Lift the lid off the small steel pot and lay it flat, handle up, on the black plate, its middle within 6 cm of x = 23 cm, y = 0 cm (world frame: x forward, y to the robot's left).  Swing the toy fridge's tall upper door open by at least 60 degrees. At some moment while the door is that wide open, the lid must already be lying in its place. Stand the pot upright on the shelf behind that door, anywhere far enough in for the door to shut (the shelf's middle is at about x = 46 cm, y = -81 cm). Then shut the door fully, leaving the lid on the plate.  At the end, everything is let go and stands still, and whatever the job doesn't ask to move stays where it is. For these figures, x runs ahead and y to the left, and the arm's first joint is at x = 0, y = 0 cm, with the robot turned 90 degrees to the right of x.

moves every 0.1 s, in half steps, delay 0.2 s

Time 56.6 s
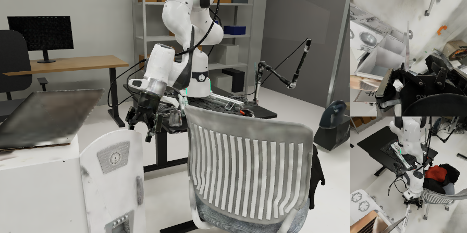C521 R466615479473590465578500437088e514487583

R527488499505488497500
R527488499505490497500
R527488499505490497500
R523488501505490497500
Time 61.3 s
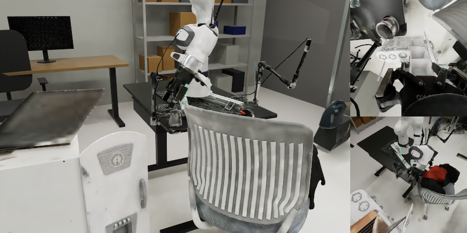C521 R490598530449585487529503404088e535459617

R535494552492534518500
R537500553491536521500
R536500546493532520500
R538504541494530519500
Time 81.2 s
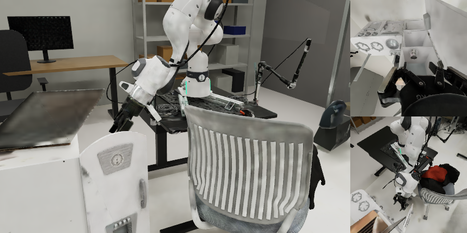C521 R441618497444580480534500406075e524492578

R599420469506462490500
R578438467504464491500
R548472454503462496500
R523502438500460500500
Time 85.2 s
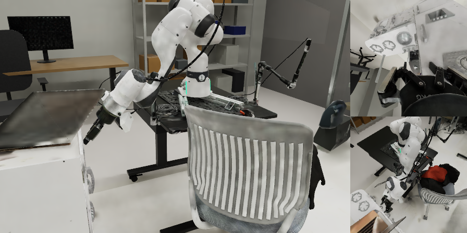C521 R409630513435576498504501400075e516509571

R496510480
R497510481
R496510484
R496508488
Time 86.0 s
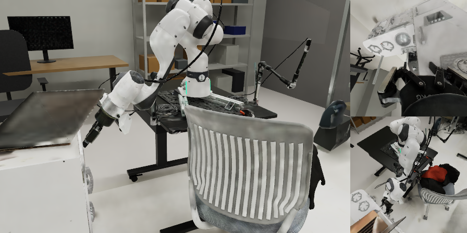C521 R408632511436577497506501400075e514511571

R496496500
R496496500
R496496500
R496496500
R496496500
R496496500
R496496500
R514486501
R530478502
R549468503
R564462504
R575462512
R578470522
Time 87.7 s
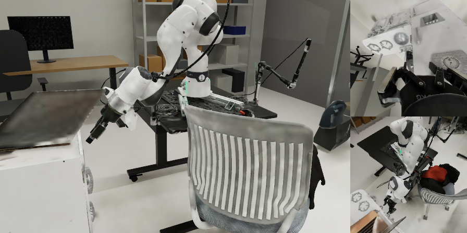C521 R415626507434575495507500400075e521507571

R552488529
R552488529
R554488528
R549490528
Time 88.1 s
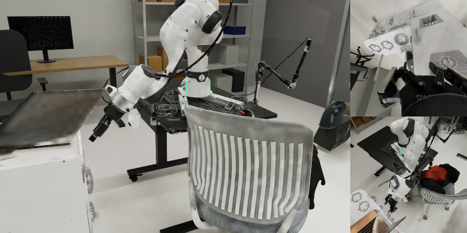C521 R418624508434575496507500400075e524505572

R544494526
R539496527
R535498527
R533498528
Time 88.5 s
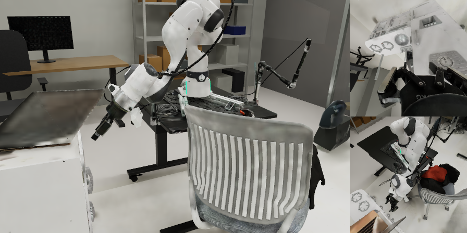C521 R420623508434575496507500400075e525504572

R534498525
R531498524
R523500522
R511502517
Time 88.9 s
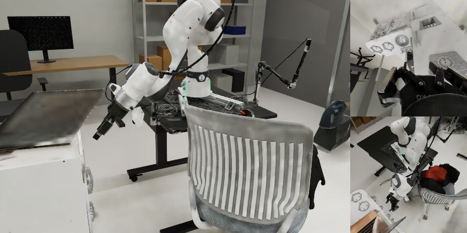C521 R422623509435576496506500400075e526503573

R501502511
R495502503
R493502499
R494502494
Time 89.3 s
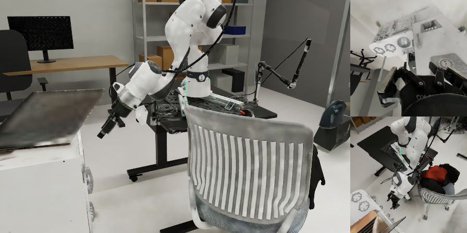C521 R425623512436577497505500400075e528500574

R494502494
R494502494
R494502494
R496502493
R496502493
R496502493
R497504495
R498504496
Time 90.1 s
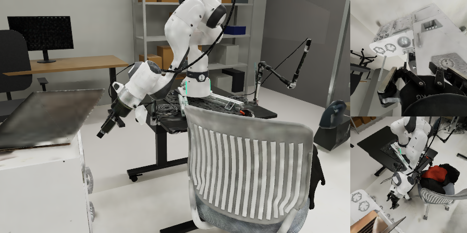C521 R424622512436577497505501400075e528500574

R501506497
R501506497
R501506497
R499504498
hold
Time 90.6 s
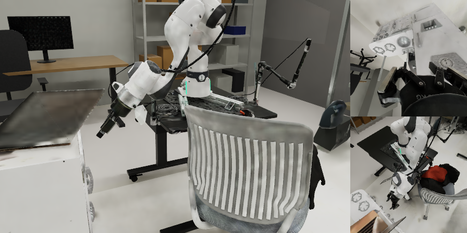C521 R424622512436577497505500400075e527500574

hold
hold
hold
hold
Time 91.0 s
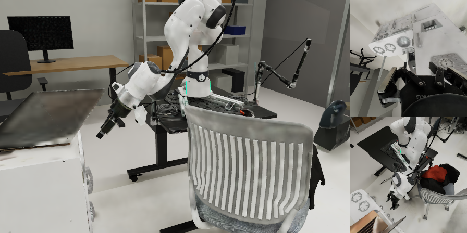C521 R424623511436577497505501400075e527501573

hold
hold
hold
hold
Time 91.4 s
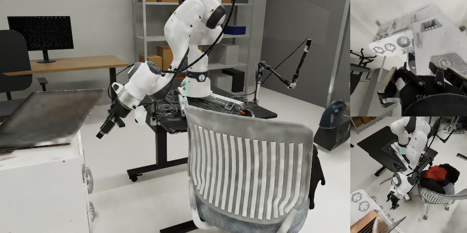C521 R424623511436577497505500400075e527501573

hold
hold
hold
hold
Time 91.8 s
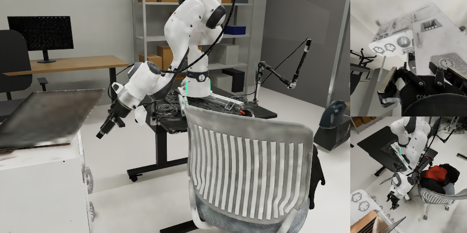C521 R424623511436577497505500400075e527501573

hold
hold
hold
hold
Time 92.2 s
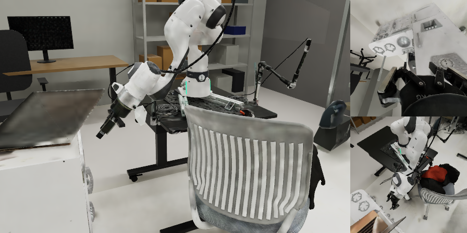C521 R424623511436577497505500400075e527501573

done
